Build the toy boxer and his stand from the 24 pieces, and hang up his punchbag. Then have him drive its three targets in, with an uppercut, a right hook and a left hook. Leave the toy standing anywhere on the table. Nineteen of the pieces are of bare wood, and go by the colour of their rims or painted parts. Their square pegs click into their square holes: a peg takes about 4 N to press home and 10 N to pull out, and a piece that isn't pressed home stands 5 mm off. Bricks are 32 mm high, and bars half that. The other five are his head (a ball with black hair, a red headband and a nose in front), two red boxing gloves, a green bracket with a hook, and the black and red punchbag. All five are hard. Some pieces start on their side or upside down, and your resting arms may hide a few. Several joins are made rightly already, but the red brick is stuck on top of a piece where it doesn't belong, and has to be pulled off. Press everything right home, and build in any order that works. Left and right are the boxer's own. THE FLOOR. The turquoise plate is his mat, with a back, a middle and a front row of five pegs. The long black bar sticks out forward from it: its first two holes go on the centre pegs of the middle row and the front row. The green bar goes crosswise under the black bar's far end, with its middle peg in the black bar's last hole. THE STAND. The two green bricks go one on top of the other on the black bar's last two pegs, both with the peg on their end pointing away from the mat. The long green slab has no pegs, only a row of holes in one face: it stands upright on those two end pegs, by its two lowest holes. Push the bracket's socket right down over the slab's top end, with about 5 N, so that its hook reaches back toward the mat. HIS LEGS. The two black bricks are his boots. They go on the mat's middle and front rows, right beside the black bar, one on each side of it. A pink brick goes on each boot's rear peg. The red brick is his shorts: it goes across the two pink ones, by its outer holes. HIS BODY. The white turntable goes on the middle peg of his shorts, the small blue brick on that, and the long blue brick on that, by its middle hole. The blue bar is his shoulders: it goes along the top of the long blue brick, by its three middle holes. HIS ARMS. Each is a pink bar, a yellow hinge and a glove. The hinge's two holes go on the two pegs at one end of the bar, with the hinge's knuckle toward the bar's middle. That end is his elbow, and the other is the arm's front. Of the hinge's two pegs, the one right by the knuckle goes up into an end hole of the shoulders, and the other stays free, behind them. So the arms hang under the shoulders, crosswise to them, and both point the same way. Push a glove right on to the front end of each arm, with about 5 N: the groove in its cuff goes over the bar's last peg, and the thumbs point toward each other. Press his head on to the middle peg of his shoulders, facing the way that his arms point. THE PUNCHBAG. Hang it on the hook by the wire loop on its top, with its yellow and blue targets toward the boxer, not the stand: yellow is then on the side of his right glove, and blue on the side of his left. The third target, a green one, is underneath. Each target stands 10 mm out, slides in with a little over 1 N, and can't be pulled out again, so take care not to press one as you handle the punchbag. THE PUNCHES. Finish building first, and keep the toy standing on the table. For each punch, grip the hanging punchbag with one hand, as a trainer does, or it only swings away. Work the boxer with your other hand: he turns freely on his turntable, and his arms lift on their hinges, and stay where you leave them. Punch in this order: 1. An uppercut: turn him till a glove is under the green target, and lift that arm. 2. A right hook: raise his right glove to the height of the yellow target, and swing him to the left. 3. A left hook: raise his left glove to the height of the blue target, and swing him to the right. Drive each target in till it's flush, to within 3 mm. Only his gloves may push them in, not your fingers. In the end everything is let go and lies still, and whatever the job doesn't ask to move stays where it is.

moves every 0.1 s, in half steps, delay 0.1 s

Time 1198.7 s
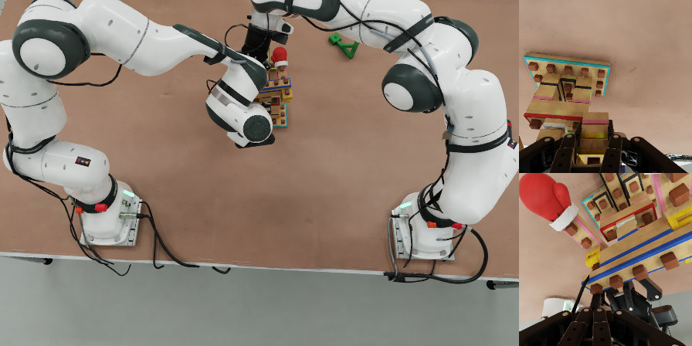C570 R488732410472578445589500454000e588649363 L488755405491576564401501485032e397634371

L498496502
L498498500
L498498500
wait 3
L496502498
L496502498
L496502498
L498502498
L500502498
L502500498
hold
L502498498
hold
hold
L502496498
L502496498
L502496498
L502496498
L502496498
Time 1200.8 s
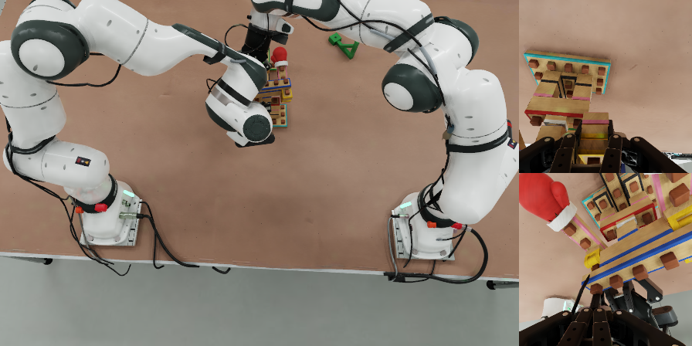C570 R488732410471578445589500454000e588649363 L488754406491576565401501485032e397634370

L500496498
hold
hold
L498498498
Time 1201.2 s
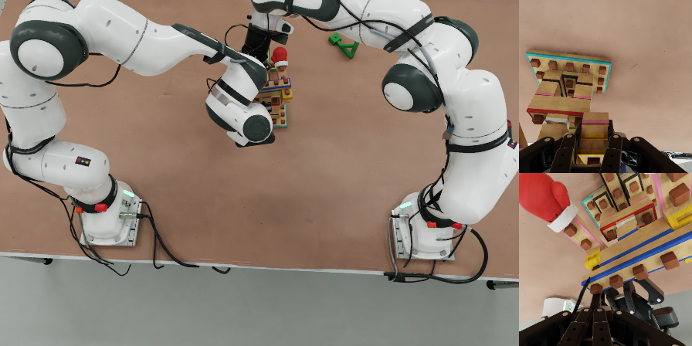C570 R488732410471578445589500454000e588649363 L489754406491576565401501486032e397634370

hold
L498498498
L498498496
L500498498
L500498498
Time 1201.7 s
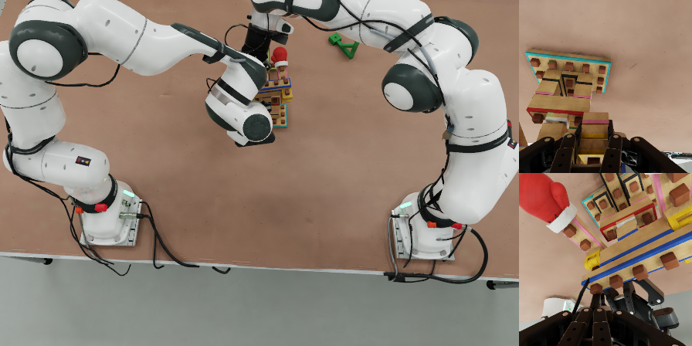C570 R488732410471578445589500454000e588649363 L489753406491576565401501485032e397634370

hold
L502498500
L502498500
hold
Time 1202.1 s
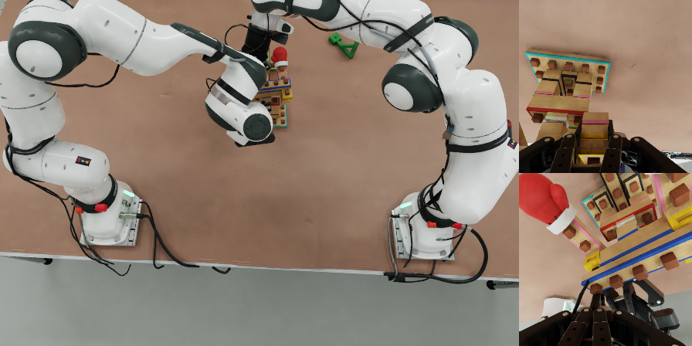C570 R488732410471578445589500454000e588649363 L488753406491576564401501485032e397633369

L502496500
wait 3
L500496500
hold
hold
L500496502
hold
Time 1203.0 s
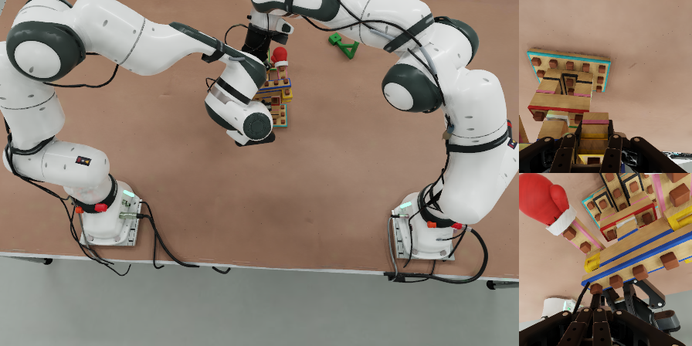C570 R488732410471578445589500454000e588649363 L489752406491576564401501485032e396633369

hold
L500498500
L500496500
L500496500
L502494500
L500494500
L500492500
L500492502
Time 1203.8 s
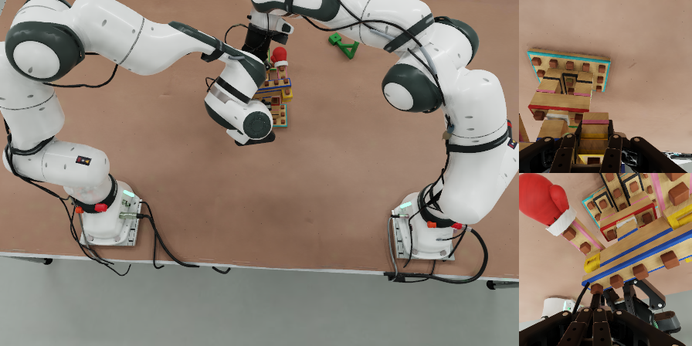C570 R488732410471578445589500454000e588649363 L489752406491576564401501485032e396633368

L500492502
L500494502
L500494502
L500494502
L500494502
L500494502
L500494502
L500494502
L500494502
L500494502
L500496502
L500496504
L500500504
L500506504
L500510504
L500514504
L500516504
L500518504
L500518502
L500518502
L502518502
L502518502
L502518502
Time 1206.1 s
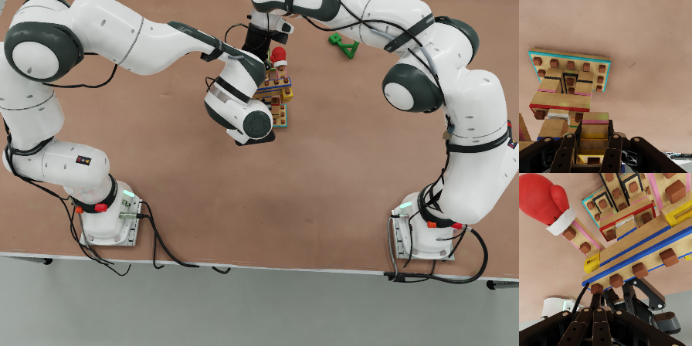C570 R488731409472578445589500454000e588649363 L488752406491577564401501485032e396633368

L502516502
L504514502
R498498502 L504512498
R498498502 L504512496
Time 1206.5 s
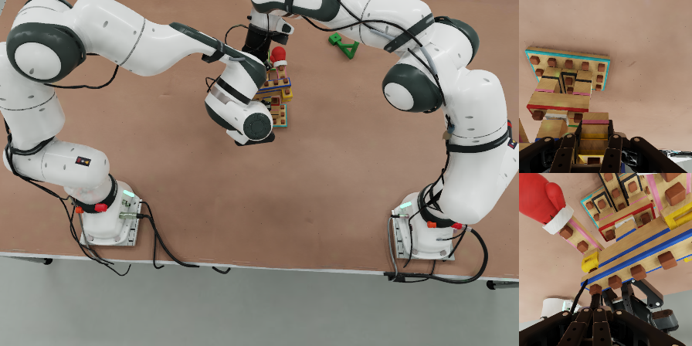C570 R488732409472578445589500454000e588649363 L488752406491575565401500485032e397633368

R498498502 L502512496
R498498502 L502512496
R498498502 L502510496
R498498502 L502506498
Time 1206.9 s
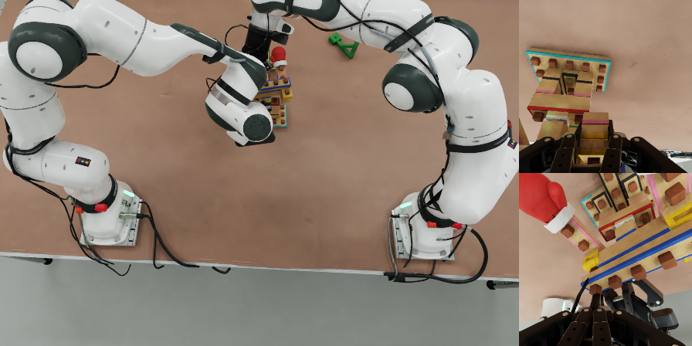C570 R488732409472578445589500454000e588649363 L489753406491575565401501485032e397633369

R498498502
R498498502
R498498502 L502496504
R498498502 L502496504
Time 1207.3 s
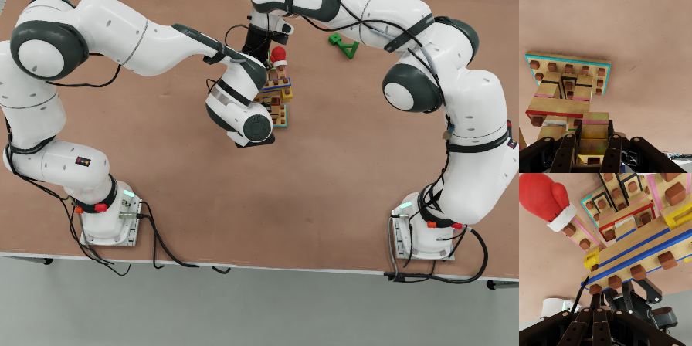C570 R488732409472578445589500454000e588649363 L489754406491576564401501485032e397634370

R498498502 L502496502
R498498502
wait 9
L500498498500498500490
L500498496500494502490
hold
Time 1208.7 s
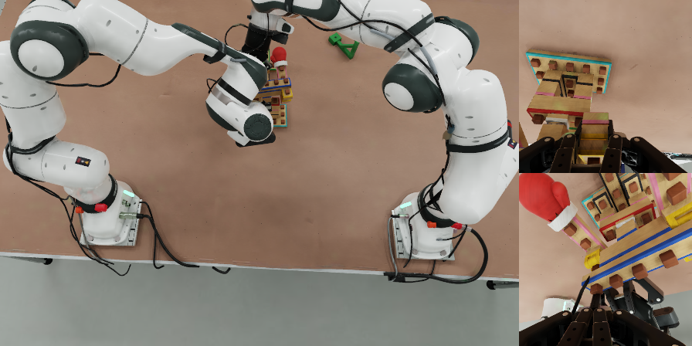C570 R488732410472579445589500454000e588649363 L489754406491576564401501485032e397634370

L500498496
L500502492
L500502492
L500502490
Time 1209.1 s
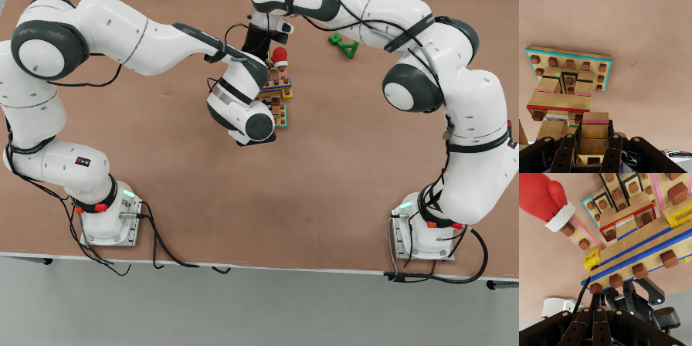C570 R488731410472579445589500454000e588649363 L489753407490575565401501484032e397634370

L500502492
L500502492
L500500492
L500500492
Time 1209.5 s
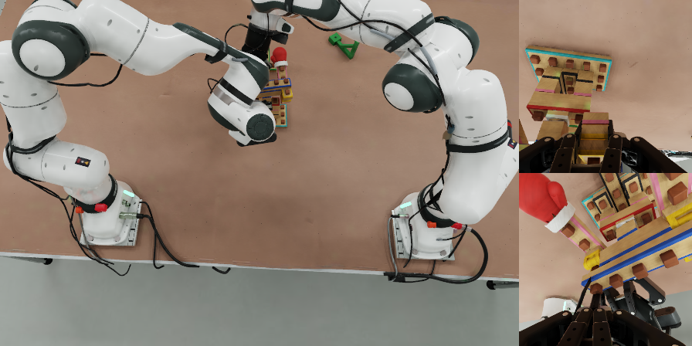C570 R488731410472579445589500454000e588649363 L489753406489575565401500483032e398634370

L498500494
L498498498
hold
L498498502
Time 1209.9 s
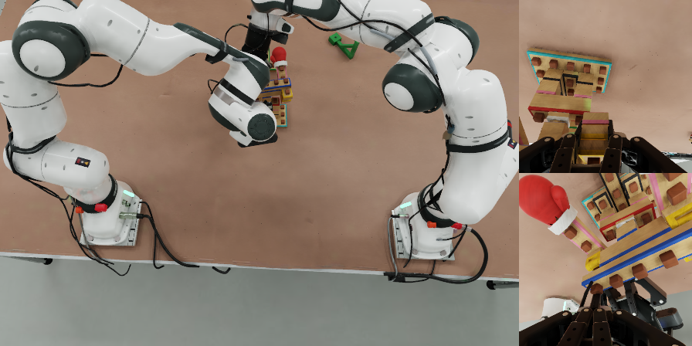C570 R488731410472579445589500454000e588649363 L489753405489576564402500482032e398634370

L498496502
L498496502
L498496502
L498494502
L498494502
L498494502
L498494502
L498492504
L498492504
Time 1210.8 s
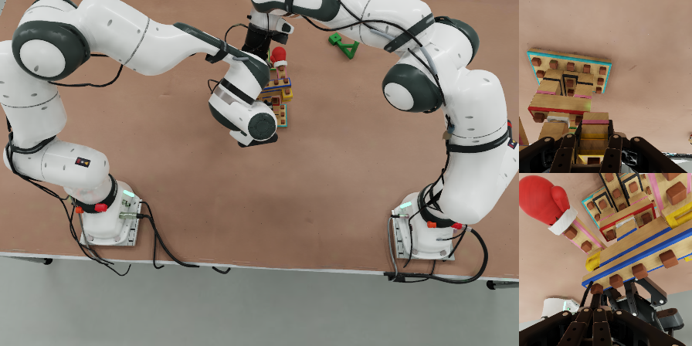C570 R488731409472579445589500454000e588649363 L489753405488576564402500482032e398634370

L498492504
L498492502
L498492502
L498492502
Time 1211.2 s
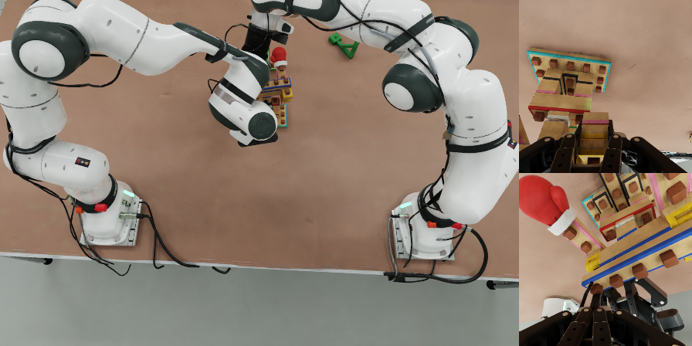C570 R488732409472579445589500454000e588649363 L489752405488576564402500482032e398634369

L498492502
L498494500
L498496498
L498498498
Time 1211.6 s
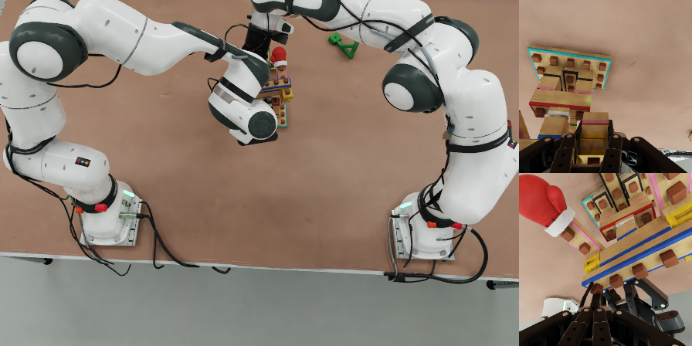C570 R488732409472579445589500454000e588649363 L489751406488576564402500482032e397634369

hold
hold
hold
hold
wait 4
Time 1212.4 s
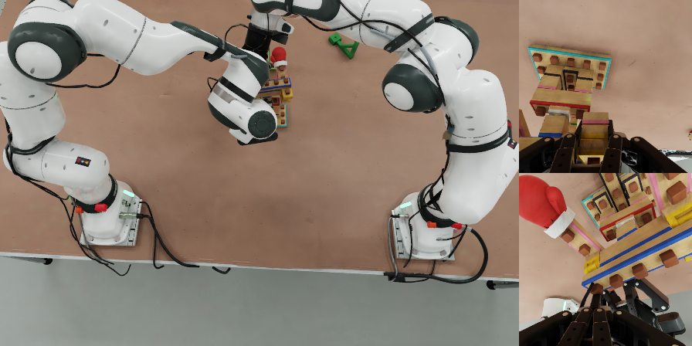C570 R488732409472579445589500454000e588649363 L489750406488576564402500482032e397633368

hold
hold
hold
hold
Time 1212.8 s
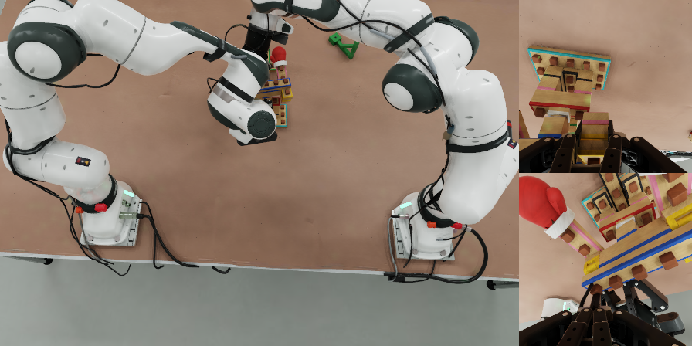C570 R488732409472579445589500454000e588649363 L489751406488576564402500482032e397633368

hold
R500502500 L502492502
R500506500 L502486504504500500490
R500512500 L504482504508500498490
R500518500 L506476504510500498490
R502524500 L506472506512500500490
R502528500498498500500 L506468508514500500490
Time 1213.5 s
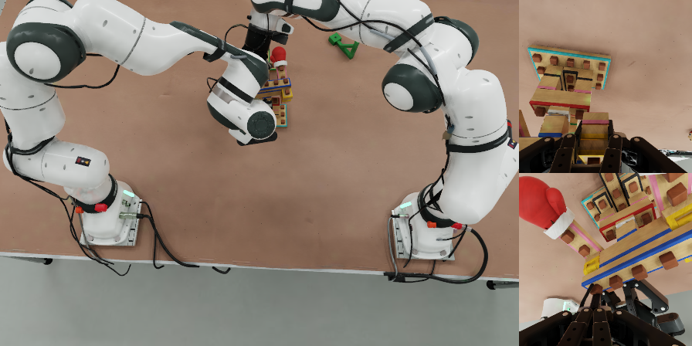C570 R488732409472579445589500454000e588649363 L489750406489576564402500483032e397633368

R502528500 L506470506510500500490
R502528500 L506470506506500500490
R502528500 L508472506508500496490
R502528500 L510476506508500494490
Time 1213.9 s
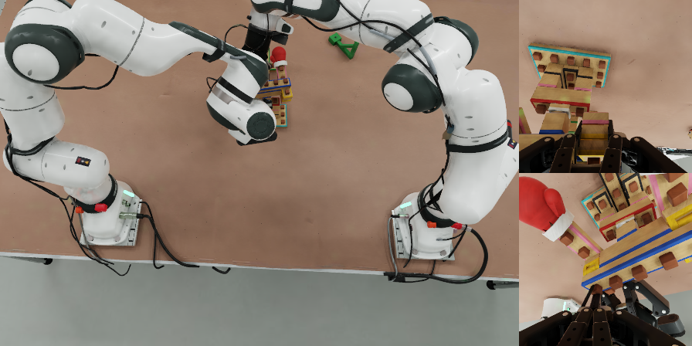C570 R488732409472578445589500454000e588649363 L489749406489575565401500483032e397632367

R502528500 L510478506512500494490
R502528500 L510478508514500494490
R502528500 L508478508516500498490
R502528500 L508478510516500502490
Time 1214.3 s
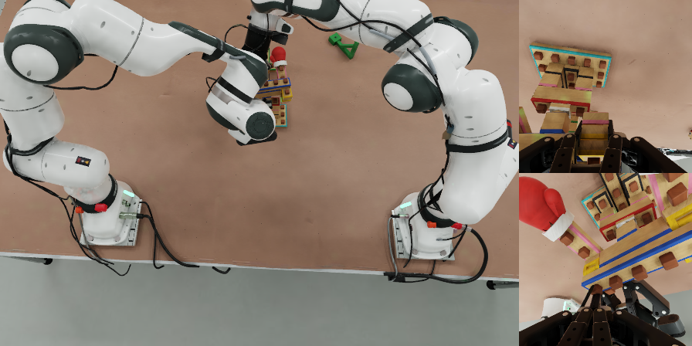C570 R488732409472578445589500454000e588649363 L489749406489575565402501483032e396632367

R504528500 L506478508514500504490
R502528500 L506476508510500506490
R504528502 L508478508510500502490
R504528502 L510478508510500498490
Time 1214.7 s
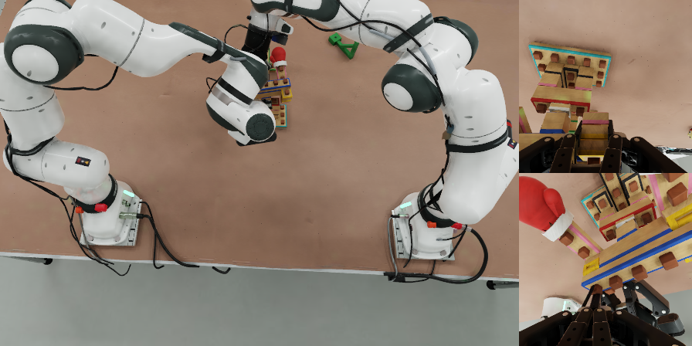C570 R488732409472578444589500454000e588649363 L489749406489575566401501483032e397632367

R502520502 L508484506506500498490
R502512502 L506490506504500498490
R502508502502500500500 L504494504502500498490
R502502502 L504498502500500498490
L504498502
L504498502
L504498502
L504498502
L504498502
L504498502
L504498502
L504498502
L504498502
L504498502
L504498502
L504498502
L504498500
L504498500
L504498500
L504498500
L504498500
R502496500 L502500500
R500490500 L500502500
R500480500
R500470500
R498460498 L498502500500504500490
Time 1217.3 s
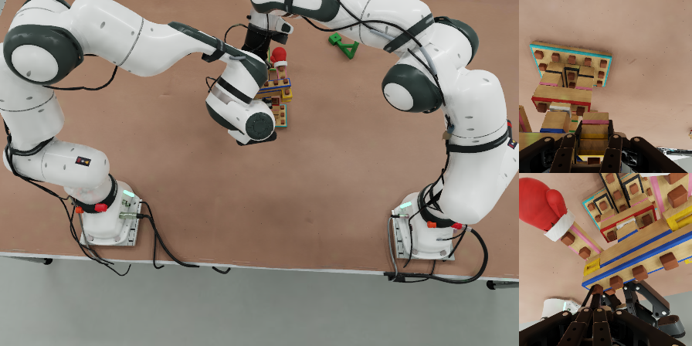C570 R488732410472579446589500454000e588649363 L489749406490575566401501483032e396632367

R498452498 L496504502500506502490
R498452496 L494504508500514502490
R498454496 L490502512500522502490
R498464494 L486502516502530502490
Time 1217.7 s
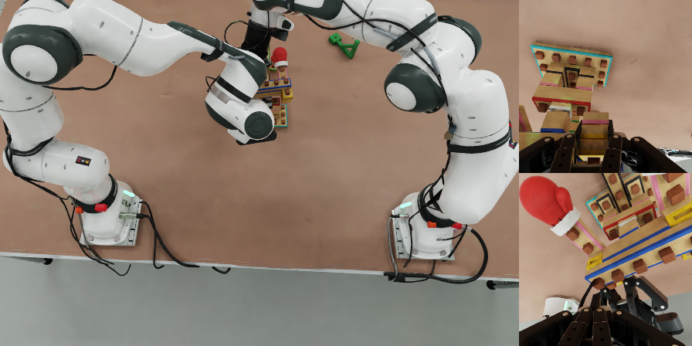C570 R488728410471580447589502454000e588648362 L489749406492575565401502485032e396631366

R498470494494500498500 L482502518502534504490
R498476494494500498500 L480502518504534504490
R498478494494500498500 L482502516504532504490
R498478494494500498500 L484502514504526504490
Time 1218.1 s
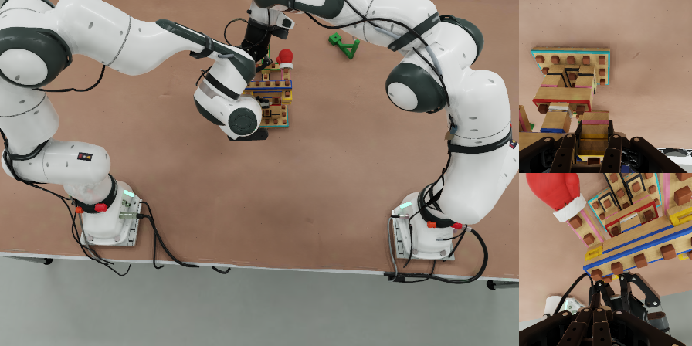C570 R488727410471580447589502454000e589647362 L489749408501576565400503498032e392629363

R498478494494500498500 L484500512504522506490
R498480498 L486500508504514506490
R496488500 L488500504504508504490
R498496502 L488500502504504504520
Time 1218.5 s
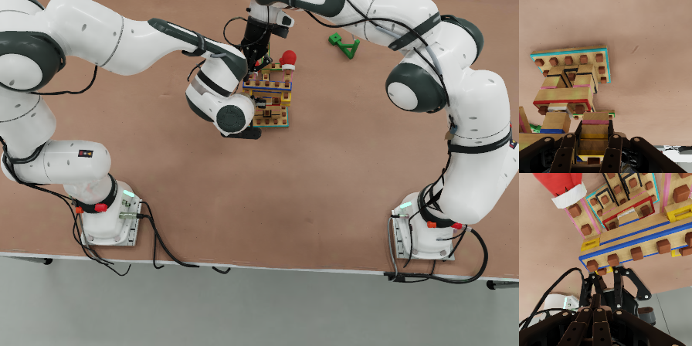C570 R488725409472579446589500454000e589647362 L488749410508576565400503509032e389627360

R496504502 L490500502504504504520
R496506502 L490500502504504504520
R494506500 L490502502502502504511
R494504500 L490504502
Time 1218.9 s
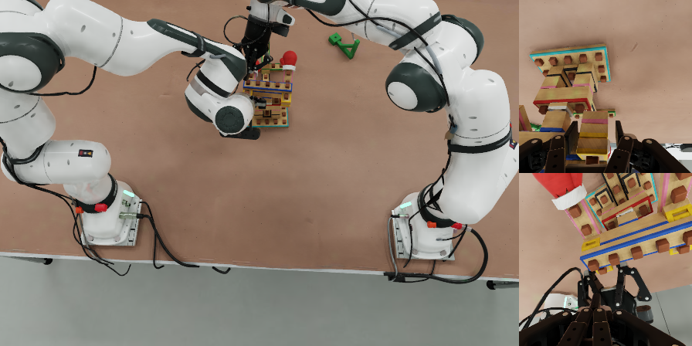C570 R488724410472579445589500454000e589648362 L488749410508575566401502510052e389627359

R494502500 L492504502
R496500500 L496504502
R496498500
hold
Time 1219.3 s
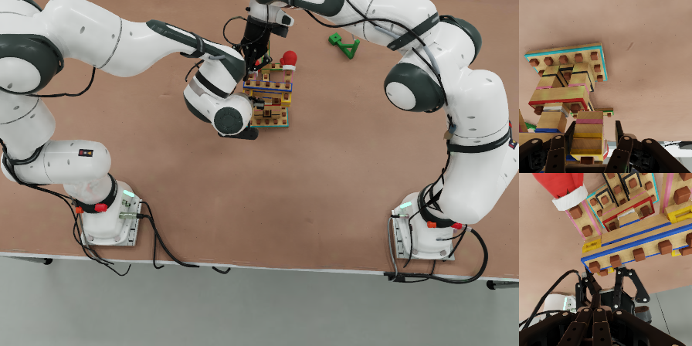C570 R488725410472579445589499454000e589648362 L486749410508574566401501511051e389626359

L502502498
L504502496
L504502498
L502502498
L502502498
L502502498
hold
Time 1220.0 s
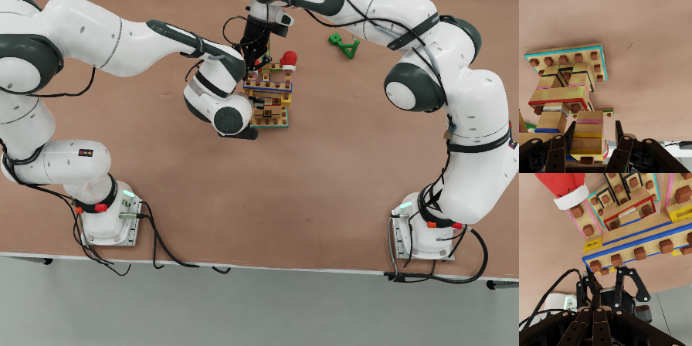C570 R487724410472579445589500454000e589648363 L487749410508575566401501511051e389626359

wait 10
R502494500500500500540 L502498494
R502488500500500500540 L502492490
R510464506502506498540 L502476476
R516442512504510496528 L502458466
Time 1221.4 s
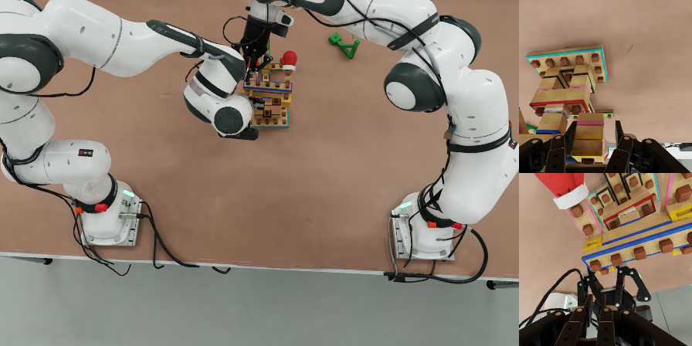C570 R487724410472578445589500454013e589648363 L487749410508575566401501511051e389626359

R556422539508522490515 L490440456502500502500
R556432533508520490500 L486422466508498498500
R591428553512526486500 L468396462514496498500
R578454533510520486500 L458408486526494500500e495494238
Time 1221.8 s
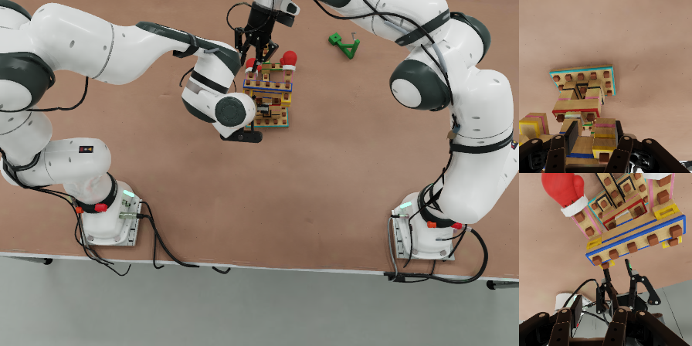C570 R490715415469580449584499446041e592645362 L490745399509583555401504511051e388623345

R609474549512532482500 L432398521522488494538e462504286
R635488563516544476500 L414392545508482486538
R663516574522562474500 L391420589492476480536
R679532574524574476500 L377452621484472476522
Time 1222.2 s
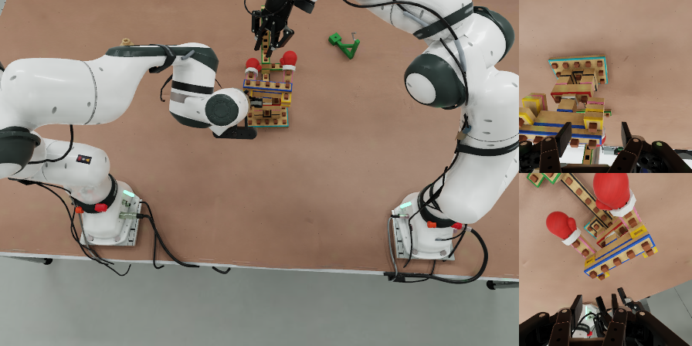C570 R503711426467585459573495432041e598639358 L483732400508581558400506505073e386622319

R685554560524582480500 L369490631476470476509
R686570542524588484500 L367518625472468476500
R680582530522590490500 L369532613468466476500
R674590520522592496500 L373540601464464476500
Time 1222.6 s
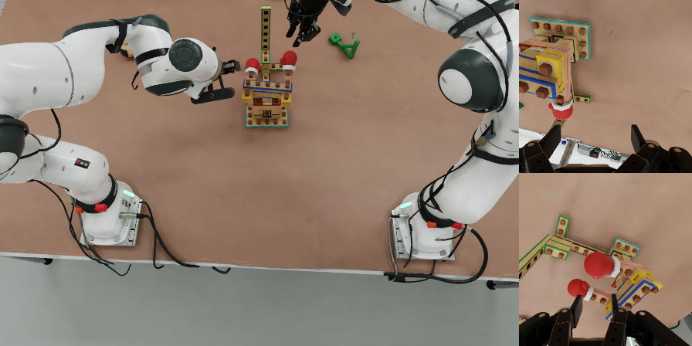C570 R527719442463591484537499407041e609629350 L464728422509586550402517487089e379621319

R670592516520592502500 L373546591460462476500
R666590516520592508500 L373546587460460476500
R660588520520590518500 L371546581458458478500
R654582522518586524500 L369542577456456480500
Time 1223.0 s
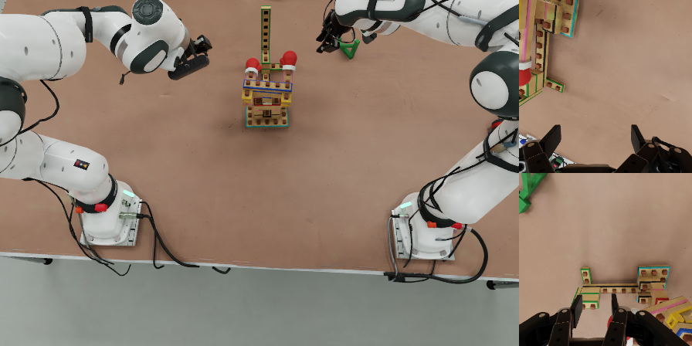C570 R551734450460591513488509401041e618624343 L441734438511593535410524463089e376620328

R618556511514560518500 L417528551468468488500
R604546513512546516500 L414526549466466488500
R578530515510532512500 L452516528476476492500
R582538525512534514500 L422522537468470492500
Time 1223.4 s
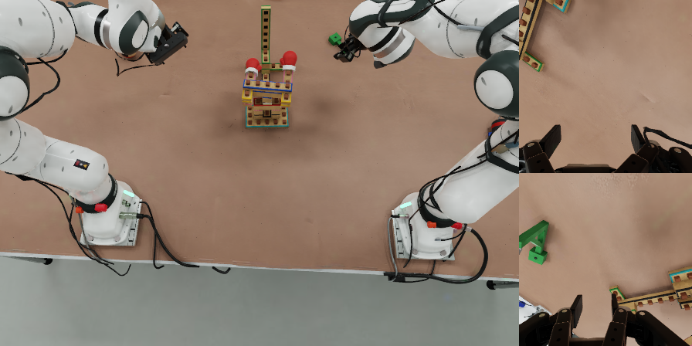C570 R568745454458585533453510412041e619623343 L424740447513597521421523443089e375620337

R580542525512532510500 L442514527476478494500
R596562535512536514500 L416520547468470494500
R582554535510528510500 L442514537476478496500
R601570551510534514500 L421522555468470494500
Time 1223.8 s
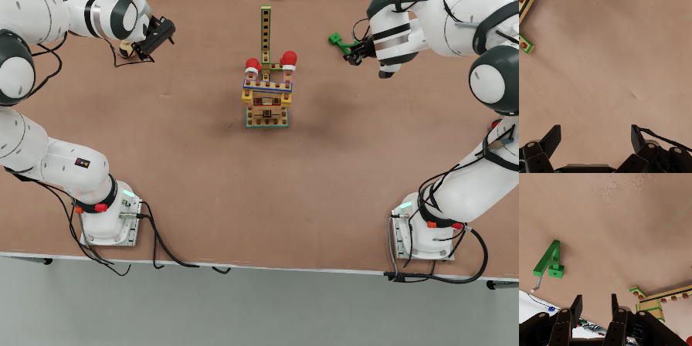C570 R579751457456578545436508424041e618625346 L413742451513599510430517431089e375621344

R607586565510536520500 L407530575464464494500
R619606577510536522500 L385536595456456496500
R599606577508528516500 L373542615454454498500
R569598569506520508500 L375546627454452500500
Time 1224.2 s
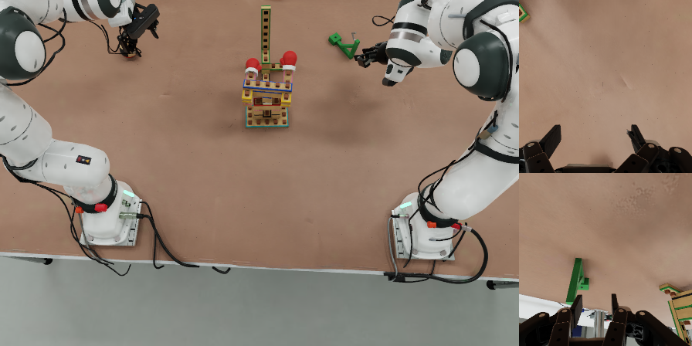C570 R593762465456569557421501438041e616629356 L398746460515599496443506418089e374624358

R529574552502510500500 L381550631456456502500
R498550536 L385552631460458504500
R490528520 L399552617466464504500
R492514510 L411550605470470506500
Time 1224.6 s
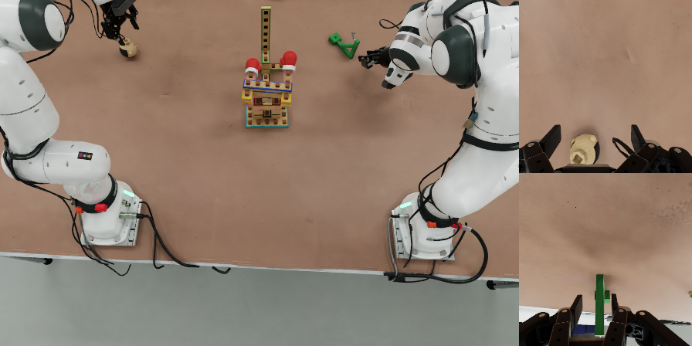C570 R599773473457567561417498444041e613637367 L378753477517597480461488409089e371637381

R498508502 L425546587476474506500
R504506496 L435540577478478506500
R506506492 L451542555484482506500
R506506490 L464546538486486506500
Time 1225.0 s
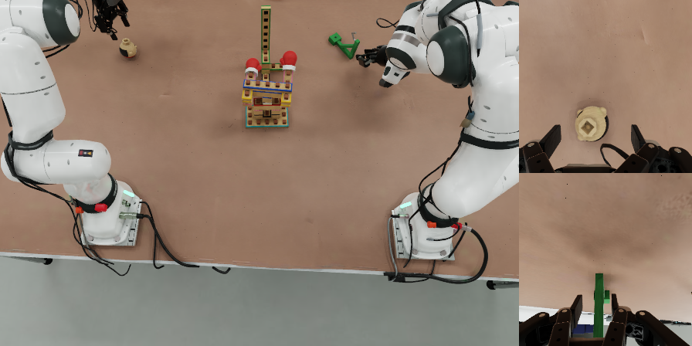C570 R597773475457566561417499444041e612639368 L367761488518594472470478407089e367651396

R506506490 L480540520490488504500
R506506490 L492528506492490504500
R506506492 L498512500494492504500
R506504494 L500500498496494504500
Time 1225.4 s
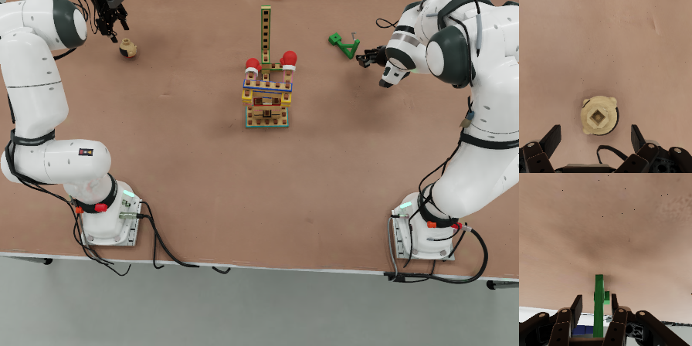C570 R598774475458567561417499444041e612639368 L363770492518593469474474407089e365662402

R506500496 L500490500496494504500
R506500496 L500488500498494504500
R504498498 L500488500498494504500
L500488500498494504500
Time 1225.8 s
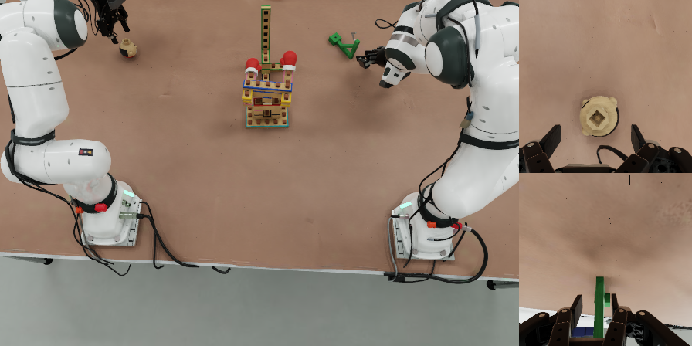C570 R598774475459568561417500444041e611639368 L363771491518593468474473407089e365662403

L500488500498494504500
L500490500498494504500
R498498498 L500490498
R498498498 L500492496
